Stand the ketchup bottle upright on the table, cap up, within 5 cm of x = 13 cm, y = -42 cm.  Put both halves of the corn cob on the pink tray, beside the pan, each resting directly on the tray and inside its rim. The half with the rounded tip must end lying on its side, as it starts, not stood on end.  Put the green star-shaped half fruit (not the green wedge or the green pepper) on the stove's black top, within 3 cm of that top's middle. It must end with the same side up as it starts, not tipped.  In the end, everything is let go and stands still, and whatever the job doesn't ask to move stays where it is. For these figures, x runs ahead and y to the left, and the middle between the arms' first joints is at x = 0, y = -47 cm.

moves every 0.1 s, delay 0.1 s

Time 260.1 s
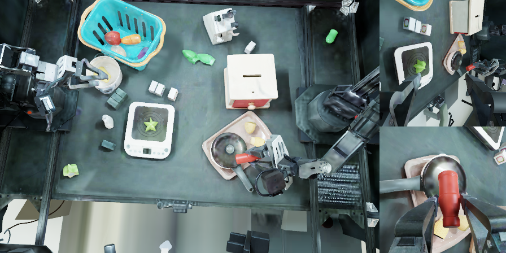C577 R543707279430570515463447576028 L442676322578562496562422496063

R477497516507496493500
R475499518511492491500
R480499514507495494500
R479499517507495493500
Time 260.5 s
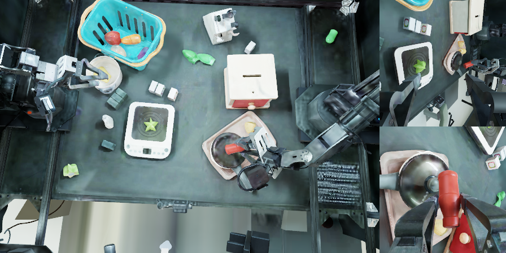C577 R535707287437575521453442566028 L442676322578562496562422496063

R476500518510492490500
R480499515507495493500
R479500518507496493500
R476500519509492490500
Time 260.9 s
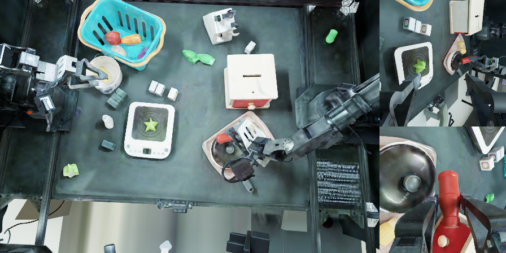C577 R529708294443579525442440555028 L442676322578562496562422496063

R471500527511491488500
R470500530510491488500
R480500518506495493500
R481500519506495492500
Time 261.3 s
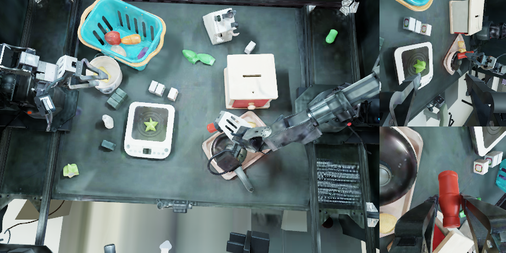C577 R522709304453583531427444540028 L442676322578562496562422496063

R478500522508491489500
R481499518505494493500
R480500522505495493500
R477500523507491490500
